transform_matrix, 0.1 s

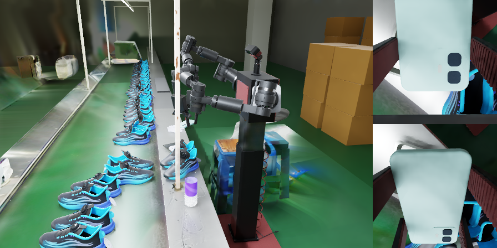R 334 -112 189, 12 12 -99, -72 70 0, 74. L 388 -58 193, -18 -16 -97, -70 71 1, 74. Camera 560 1711 847, -10 -93 -34, -99 11 0
right matrix: -0.689 -0.716 0.117 0.334 -0.706 0.698 0.118 -0.112 -0.166 -0.002 -0.986 0.189; gripper: 0.074
left matrix: -0.688 -0.704 -0.178 0.388 -0.686 0.710 -0.160 -0.058 0.239 0.012 -0.971 0.193; gripper: 0.074

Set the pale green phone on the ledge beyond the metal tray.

right matrix: -0.688 -0.716 0.117 0.335 -0.706 0.698 0.118 -0.112 -0.166 -0.001 -0.986 0.189; gripper: 0.034
left gripper: 0.038
